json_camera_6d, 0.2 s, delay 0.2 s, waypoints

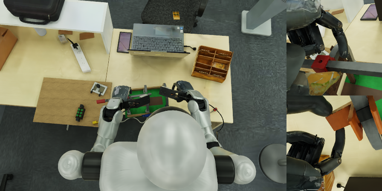R 170 -12 1260, -35 33 87, -7 -94 33, 20, tips 29 113 123, 18 142 135, 2 107 74, -19 110 78, -39 109 74. L -65 5 1225, 21 29 93, 17 93 -33, 26, tips 55 -112 114, 58 -145 129, 28 -105 67, 7 -114 72, -12 -119 68. Camera 1323, 0 -33 -94
{"right": {"position": [0.170, -0.012, 1.260], "rotation": [-0.932, -0.051, -0.358, -0.074, -0.942, 0.327], "gripper": 0.020, "thumb": [0.029, 0.113, 0.123], "index": [0.018, 0.142, 0.135], "middle": [0.002, 0.107, 0.074], "ring": [-0.019, 0.110, 0.078], "little": [-0.039, 0.109, 0.074]}, "left": {"position": [-0.065, 0.005, 1.225], "rotation": [0.963, -0.223, -0.149, 0.165, 0.930, -0.327], "gripper": 0.026, "thumb": [0.055, -0.112, 0.114], "index": [0.058, -0.145, 0.129], "middle": [0.028, -0.105, 0.067], "ring": [0.007, -0.114, 0.072], "little": [-0.012, -0.119, 0.068]}}

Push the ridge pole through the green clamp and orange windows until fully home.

{"right": {"position": [0.169, -0.011, 1.259], "rotation": [-0.937, -0.054, -0.345, -0.067, -0.942, 0.330], "gripper": 0.000, "thumb": [0.028, 0.113, 0.123], "index": [0.018, 0.141, 0.135], "middle": [0.002, 0.107, 0.074], "ring": [-0.019, 0.110, 0.078], "little": [-0.039, 0.109, 0.074]}, "left": {"position": [-0.065, 0.006, 1.227], "rotation": [0.962, -0.225, -0.153, 0.165, 0.931, -0.326], "gripper": 0.014, "thumb": [0.055, -0.114, 0.113], "index": [0.056, -0.141, 0.128], "middle": [0.028, -0.105, 0.067], "ring": [0.007, -0.114, 0.072], "little": [-0.012, -0.119, 0.068]}}
